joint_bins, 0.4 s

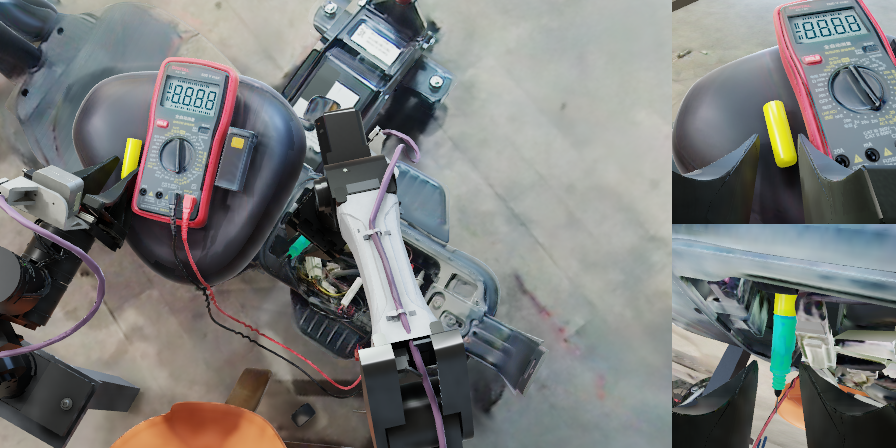R joints 40 144 120 -57 -14 51, 337 59 2, -4 29 -96, -17 -95 -27, 30. L joints -31 33 11 21 -33 -2, 275 253 195, 100 4 0, 4 -100 2, 29. Camera 131 -101 993, 24 13 -96, 46 -89 0

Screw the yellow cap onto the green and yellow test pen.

128 135 130 134 127 129 65 130 126 128 127 131 127 64
